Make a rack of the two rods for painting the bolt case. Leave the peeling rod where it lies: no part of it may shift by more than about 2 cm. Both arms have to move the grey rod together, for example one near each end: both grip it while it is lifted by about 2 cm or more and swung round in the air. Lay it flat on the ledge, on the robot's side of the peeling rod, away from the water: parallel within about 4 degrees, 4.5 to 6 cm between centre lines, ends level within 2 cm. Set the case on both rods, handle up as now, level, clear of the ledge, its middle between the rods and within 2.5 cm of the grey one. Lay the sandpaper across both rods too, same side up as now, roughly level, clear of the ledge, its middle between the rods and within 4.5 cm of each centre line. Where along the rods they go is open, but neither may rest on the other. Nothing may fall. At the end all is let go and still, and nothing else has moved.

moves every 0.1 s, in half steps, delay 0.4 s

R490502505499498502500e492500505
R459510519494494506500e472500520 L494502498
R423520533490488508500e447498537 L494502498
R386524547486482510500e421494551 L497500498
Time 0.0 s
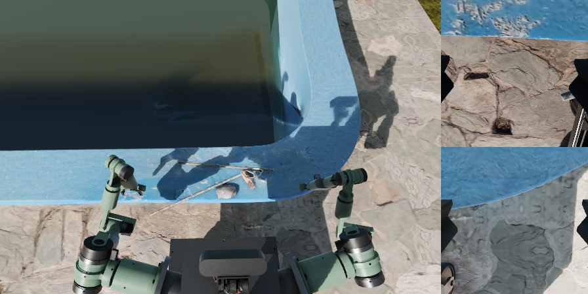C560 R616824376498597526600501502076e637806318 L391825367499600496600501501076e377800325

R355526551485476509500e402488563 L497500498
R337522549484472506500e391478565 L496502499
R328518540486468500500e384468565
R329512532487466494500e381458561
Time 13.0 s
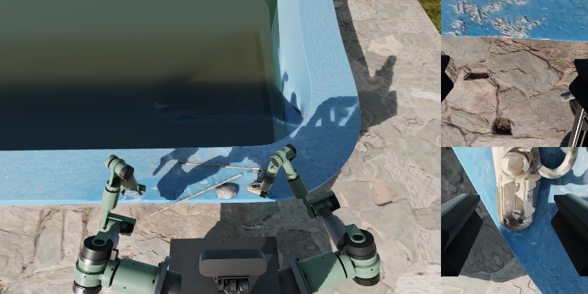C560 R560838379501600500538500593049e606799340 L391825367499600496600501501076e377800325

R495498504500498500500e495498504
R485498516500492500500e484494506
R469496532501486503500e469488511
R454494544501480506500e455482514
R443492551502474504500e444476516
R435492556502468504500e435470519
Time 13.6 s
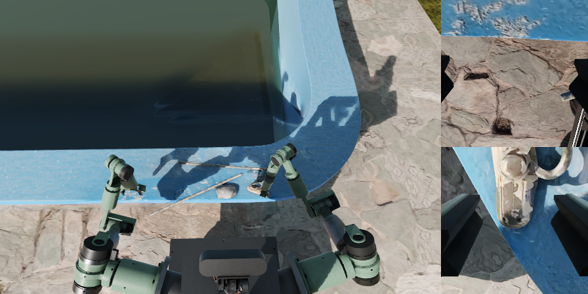C560 R559836379501600500536500593049e605798341 L391825367499600496600501501076e377800325

R431492555501464503500e429466518
R431494548502460501500e428462515
R430496541503458499500e429462511
R433498533501458498500e430460509
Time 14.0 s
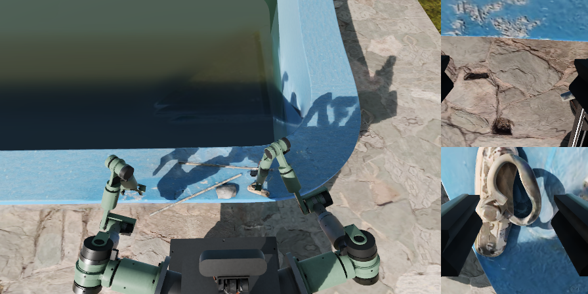C560 R550835389498600501519500598049e596794344 L391825367499600496600501501076e377800325

R437500523499458497500e433460507
R444500516501460496500e443464503
R455500511501466496500e454470501
R467500507499476497500e467476500
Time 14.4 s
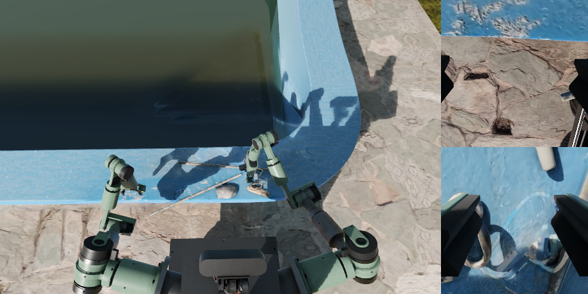C560 R536835399497600501488499599049e581786347 L391825367499600496600501501076e377800325

R480500501501486498500e479488499
R491500499e492496497
hold
hold
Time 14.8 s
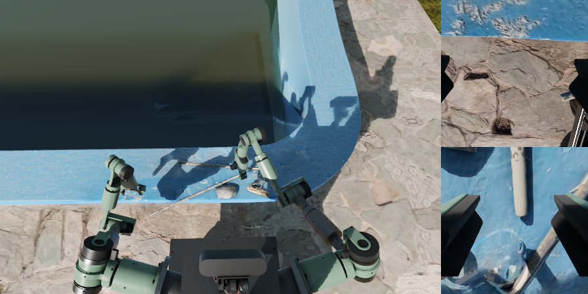C560 R526835402500600500462500592049e571780347 L391825367499600496600501501076e377800325

hold
hold
L512500503502510501500e501498503
L542502513504534501500e503496507
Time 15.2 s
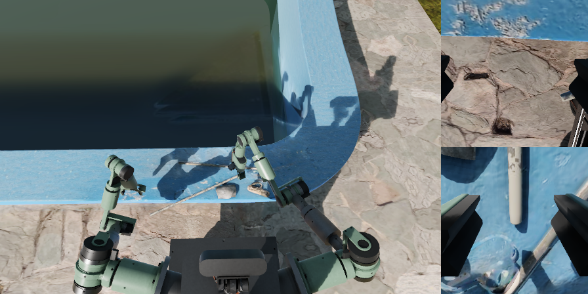C560 R524835402500600500458500591049e569779347 L391825367499600496600501501076e377800325

L581506519506562499500e507492512
L615512511506584499500e511490517
L633520494506596499500e512488518
L637528473501598498500e512488518
L622530456497588498500e513490516
L594528451497570498500e511492512
